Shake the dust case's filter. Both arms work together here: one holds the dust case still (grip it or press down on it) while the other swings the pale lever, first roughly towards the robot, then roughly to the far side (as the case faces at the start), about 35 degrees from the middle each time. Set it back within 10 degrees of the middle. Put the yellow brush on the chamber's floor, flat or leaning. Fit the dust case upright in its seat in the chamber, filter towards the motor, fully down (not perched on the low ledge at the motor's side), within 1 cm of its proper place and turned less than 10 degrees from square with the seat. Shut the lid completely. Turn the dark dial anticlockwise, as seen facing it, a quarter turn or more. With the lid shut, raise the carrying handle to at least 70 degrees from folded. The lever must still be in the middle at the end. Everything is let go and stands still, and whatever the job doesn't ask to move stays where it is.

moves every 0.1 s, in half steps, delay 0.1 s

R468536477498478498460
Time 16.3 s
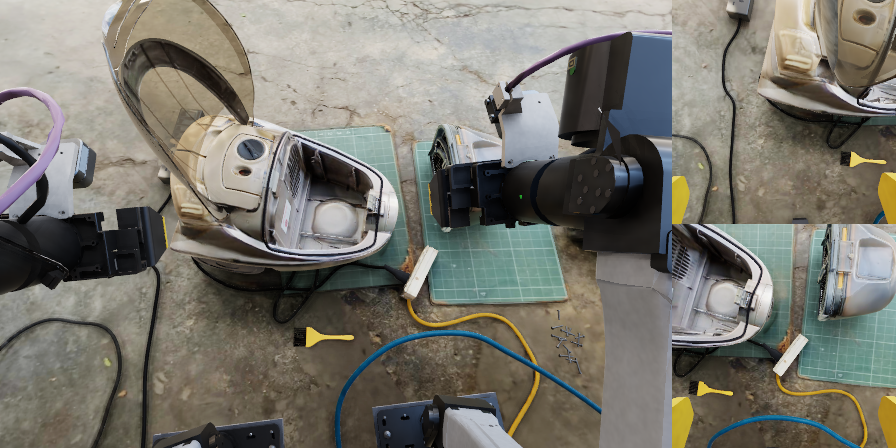C568 R545598301492589546599502514093 L436599289499589545600497508093

R438572454496458496460
R412596433499438494462
R402588432507430495482
R399580440510428497490
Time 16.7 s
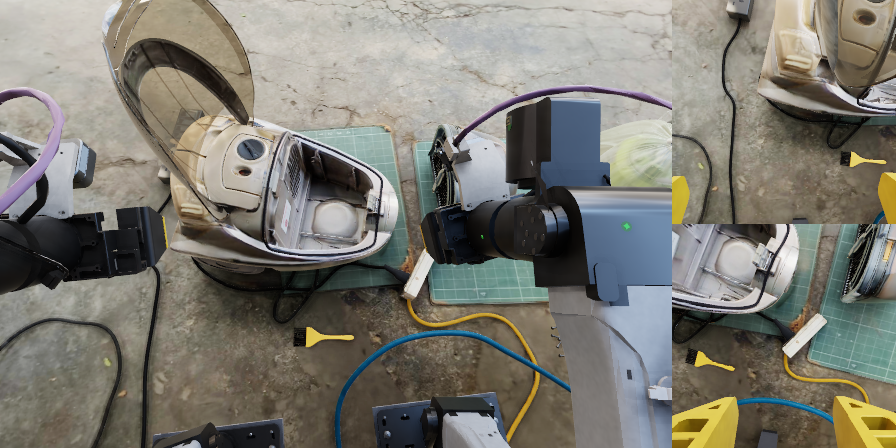C568 R535615290485592535593501536036 L436599289499589545600497508093

R397582444510426499500
R397586446508426501500
R397588444508428503500
R397588444508428503500
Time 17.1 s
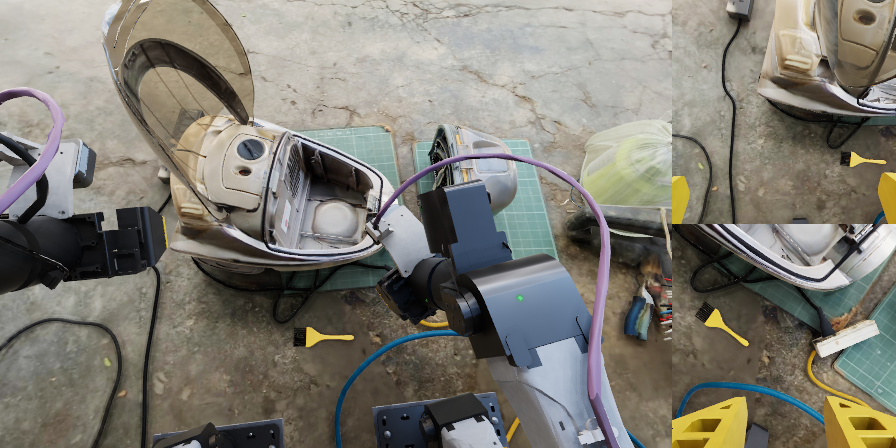C568 R522630280478594527576499565036 L436599289499589545600497508093

R395588444508428505500
R408588453506434505500
R419588462505438507500
R445592485505444507500
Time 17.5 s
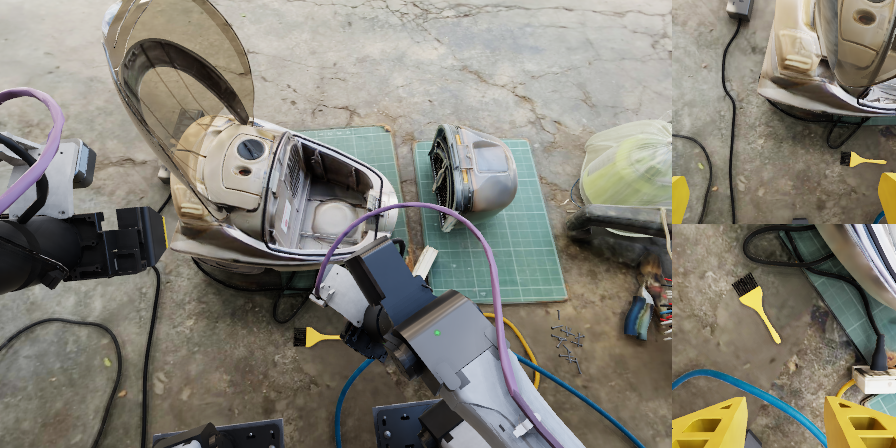C568 R508649269472595515544499590036 L436599289499589545600497508093

R464598499503448506500
R479600510503450508500
R484598517503448510500
R488598521505450511500
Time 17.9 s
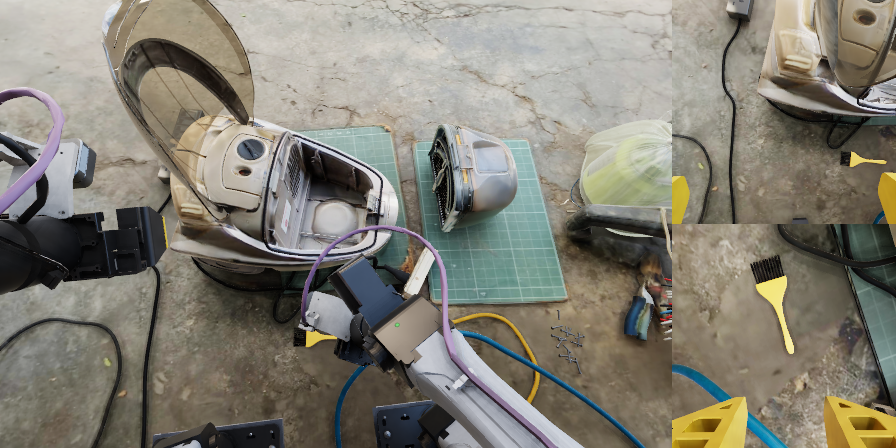C568 R506665267472596506526502597036 L436599289499589545600497508093

R488596521505448513500
R482560516507460513500
R481524514509472515500
R477498512509482515500
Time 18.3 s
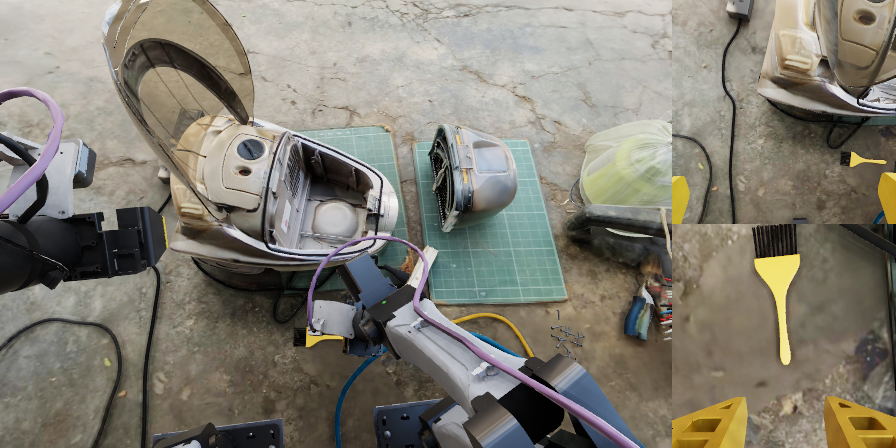C568 R507680269472596499507503600036 L436599289499589545600497508093

R484496502503488510500
R491498493497494508500
R493498489495496506500
R495500489495496506500
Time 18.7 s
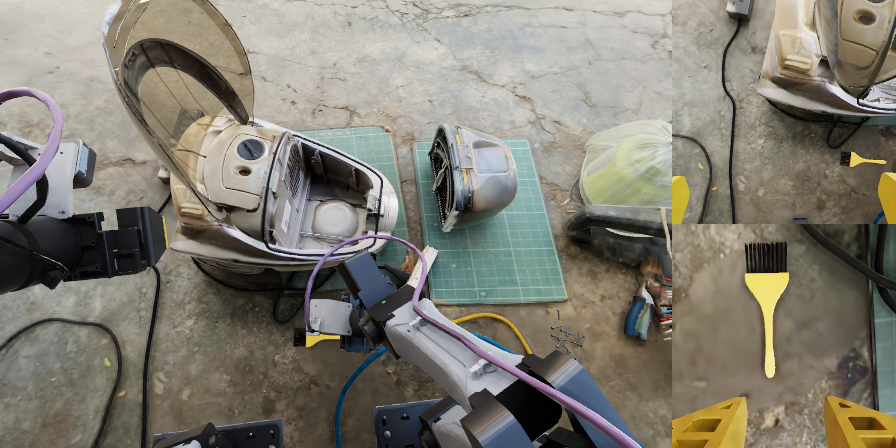C568 R505680271469595502502499600036 L436599289499589545600497508093

R499500492
R501500494
R503502494
R503502494
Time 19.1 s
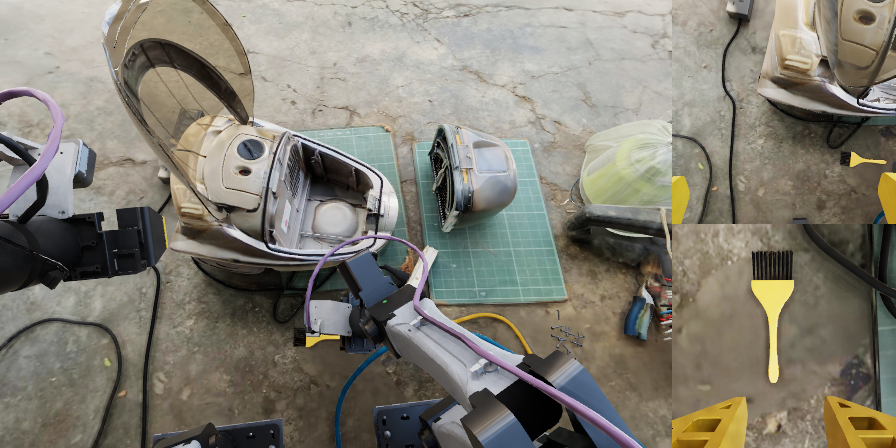C568 R505679271466594500500500600036 L436599289499589545600497508093

R502502496
hold
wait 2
R490522497
R480544496
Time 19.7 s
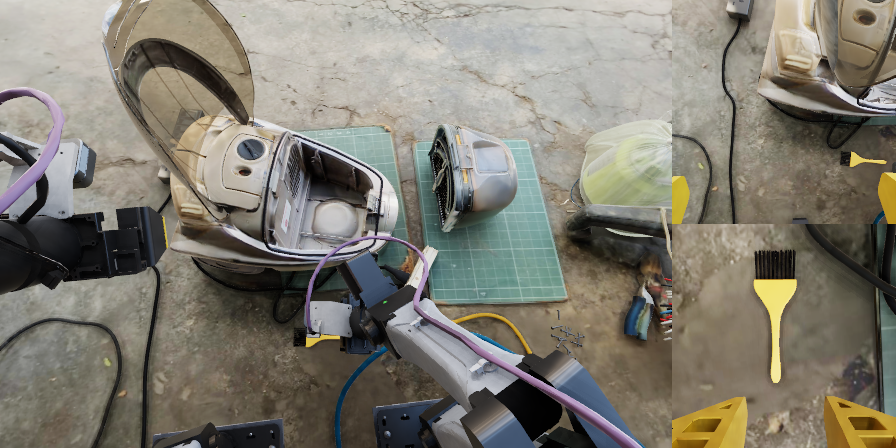C568 R505680270466594500500501600036 L436599289499589545600497508093

R473564493
R464568499
R459560510508506503500
R460550518512508505500
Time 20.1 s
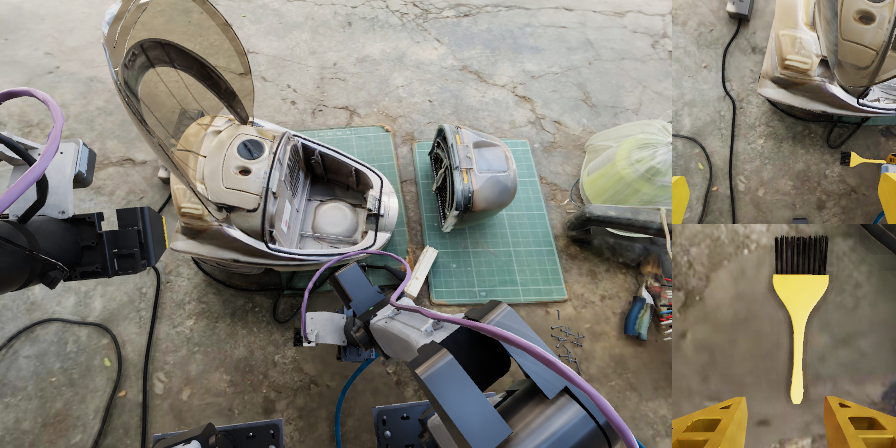C568 R503690266469595494498506600036 L436599289499589545600497508093

R464538523514508505500
R472530521512508503500
R480524522512508501500
R484520519510506501500
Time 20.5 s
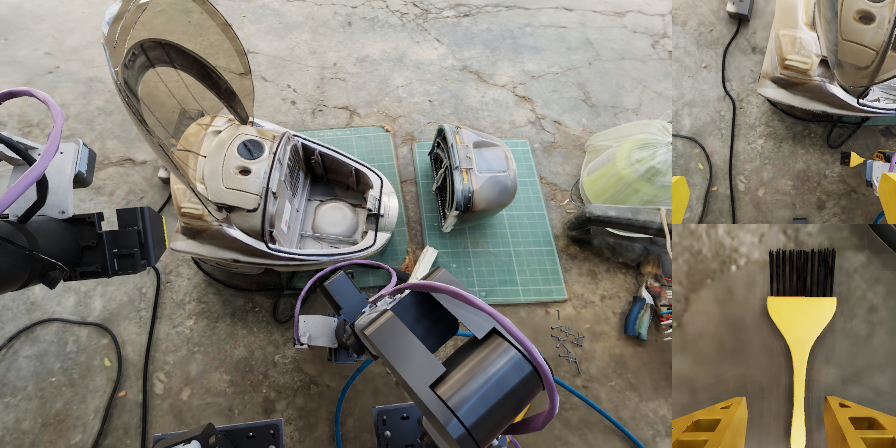C568 R499697266467594495499505600036 L436599289499589545600497508093

R488520517508506499500
R491520513508504499500
R493520511506504499500
R493514513508504499500
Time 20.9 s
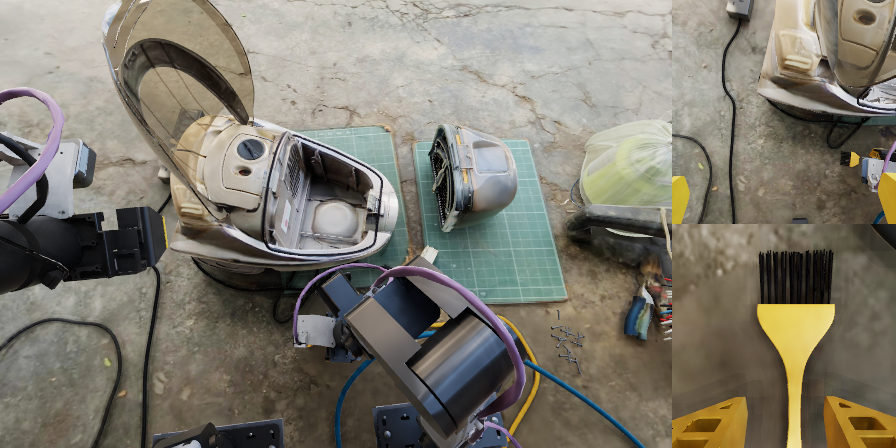C568 R498700267467594496500504600036 L436599289499589545600497508093

R493514513506504499500
R493516511506504499500
R493516509506504497500
R493510509506504499500
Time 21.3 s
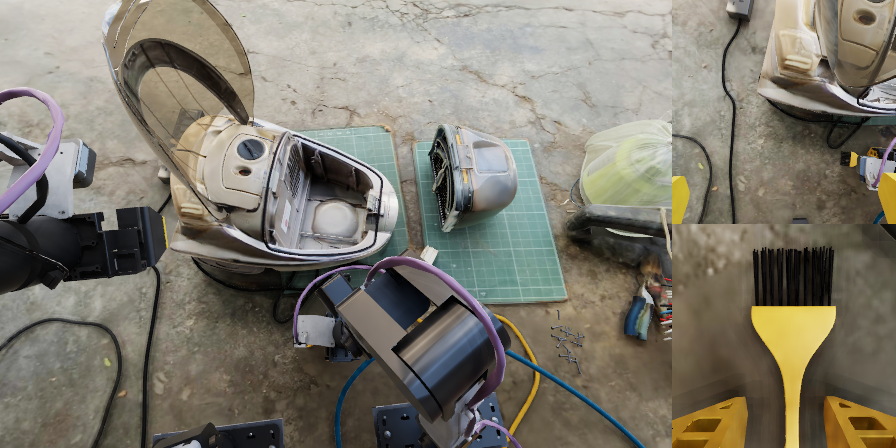C568 R498702267466594497500503600035 L436599289499589545600497508093

R493508509506504497500
R497508508504504496500
R497508506504504496500
R499508506504502496500
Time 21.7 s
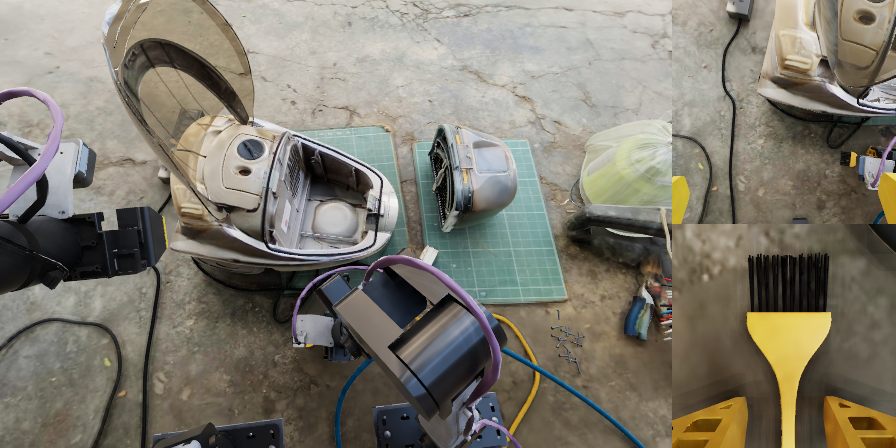C568 R497702268465594498500502600035 L436599289499589545600497508093

R499508506504502496500
R499508506
R502508504
R502506504502502496464
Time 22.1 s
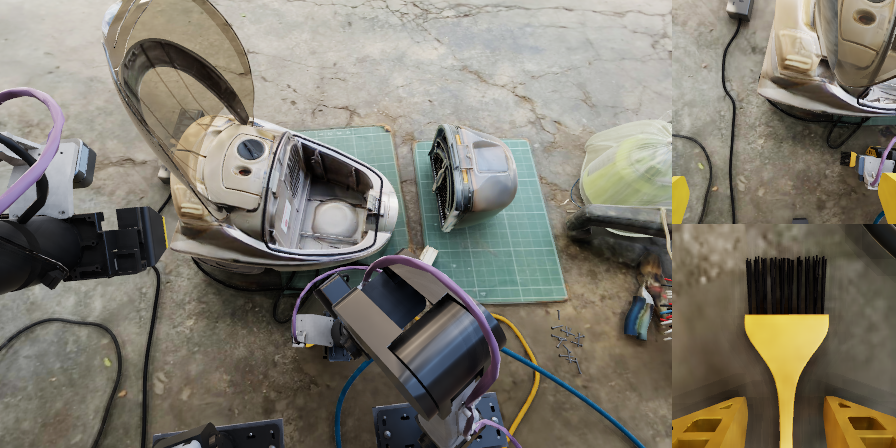C568 R497702268465594498500502600035 L436599289499589545600497508093

R502504504502502496464
R502502500501502494486
R502502498499502494494
R502502498498502496494
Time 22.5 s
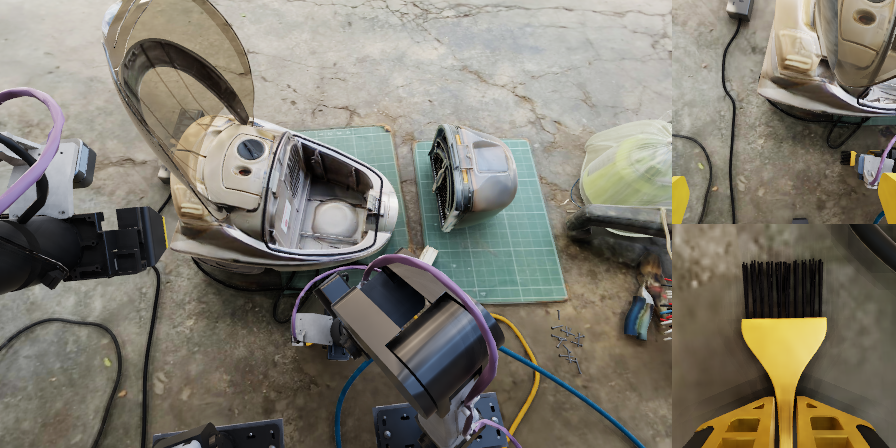C568 R496702269465594500501500600007 L436599289499589545600497508093

R502502500500502496494
R506480501
R510456501
R514420501500514496494
R514390505500526496494
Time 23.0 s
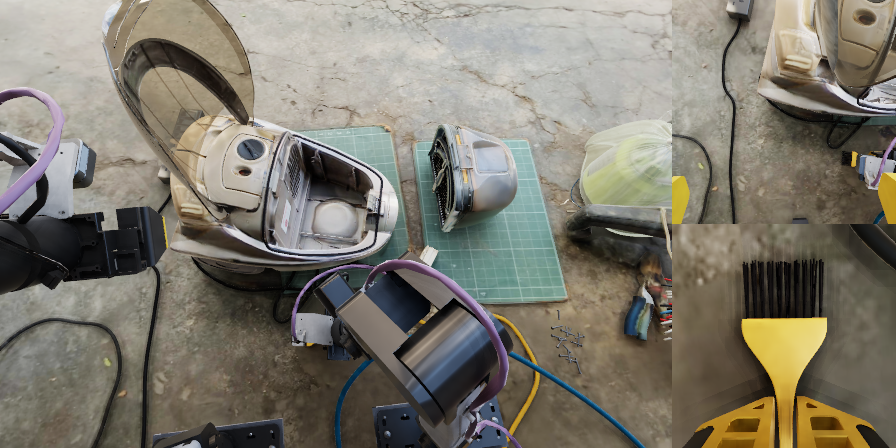C568 R496699269465594500501500600007 L436599289499589545600497508093

R520372502496544496494
R529370491491558491494
R531368495487566491494
R526366503487570491494
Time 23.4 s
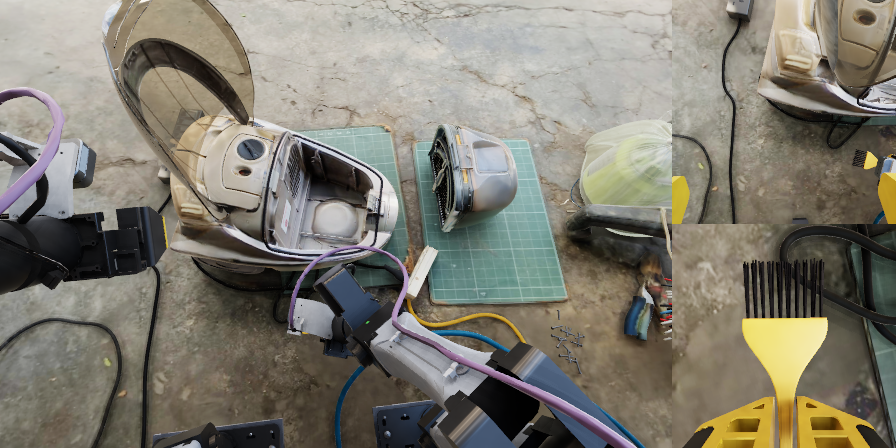C568 R497679271463592510520497598007 L436599289499589545600497508093

R524374522489576491494
R525382531489580491494
R521392550489584491494
R518396566493586493494
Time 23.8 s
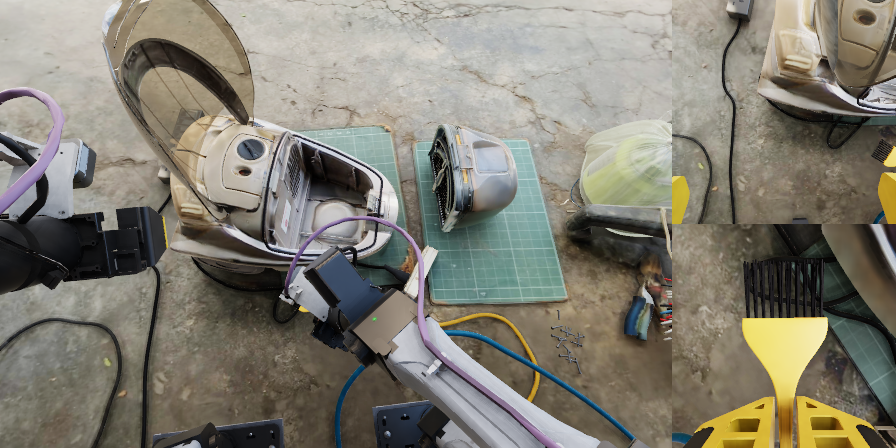C568 R497660276469593519552500586007 L436599289499589545600497508093

R514402584497588494494
R515414592495590493494
R518428600495592493494
R518434604499594494494
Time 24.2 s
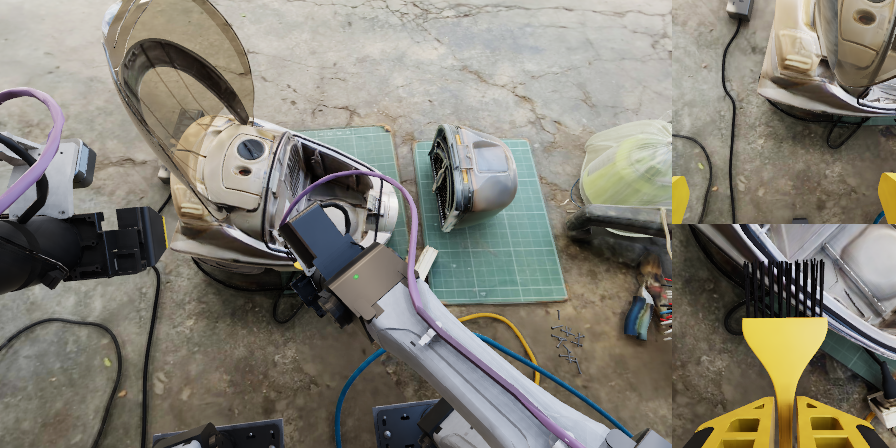C568 R494645289478594526580502560007 L436599289499589545600497508093

R516448608501594494494
R518458608501594494493
R519468612503594494493
R519470612503594494493
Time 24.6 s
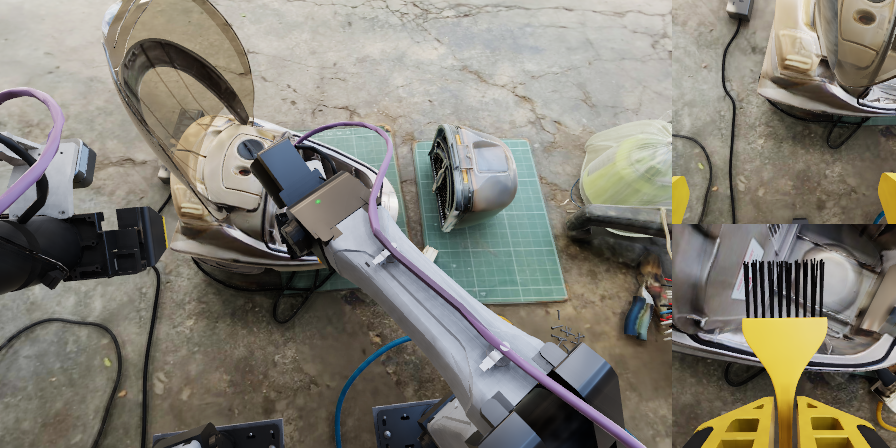C568 R491640306491595530598502522007 L436599289499589545600497508093

R523474575503568494494
R529478537503544494494
R536480503503526492494
R530478503503516492494
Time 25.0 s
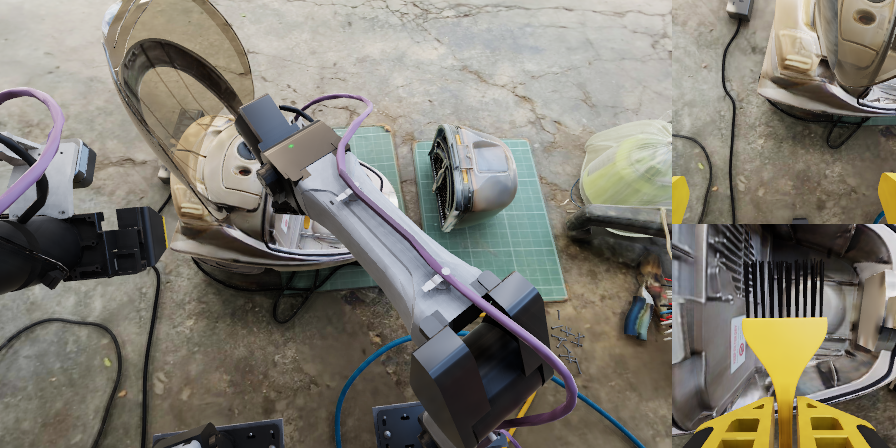C568 R490639317500595531600502492007 L436599289499589545600497508093

R525478507505512494494
R523476508507508495494
R519478510506506497494
R513482507504504496494
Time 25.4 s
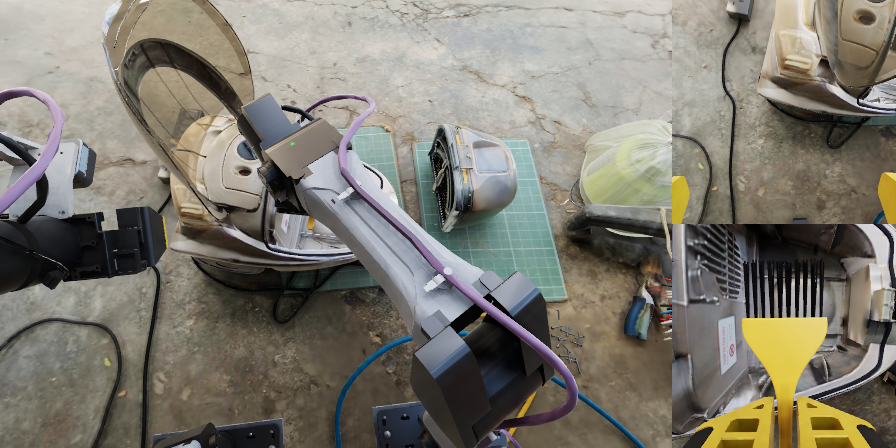C568 R492638317504595531599500488007 L436599289499589545600497508093

R506484505
R502490500
R500496498
hold
